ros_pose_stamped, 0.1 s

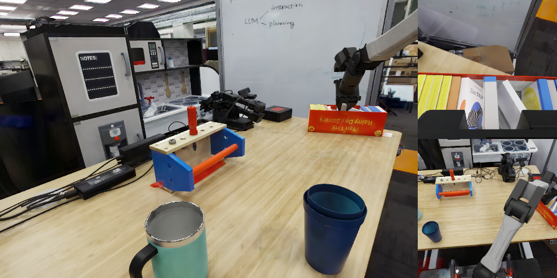R 403 -430 92, 24 -67 -70, -94 -35 1, 17. Camera 238 587 342, 61 -71 -36, -77 -64 -5
pose: {position: {x: 0.4031, y: -0.4302, z: 0.0922}, orientation: {x: 0.759, y: -0.523, z: 0.316, w: 0.226}}
gripper: {position: 0.0166}

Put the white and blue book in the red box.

pose: {position: {x: 0.4043, y: -0.4316, z: 0.0946}, orientation: {x: 0.756, y: -0.525, z: 0.318, w: 0.227}}
gripper: {position: 0.0000}
